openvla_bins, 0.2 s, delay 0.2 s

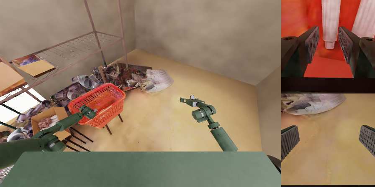R 427 49 912, 1 -14 99, 100 0 -1, 85. L -500 237 1061, -16 35 92, 67 73 -16, 31. Base. Camera 1321, -1 -66 -75

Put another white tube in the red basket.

128 128 128 128 128 128 255 130 107 96 124 126 127 94 128 128 128
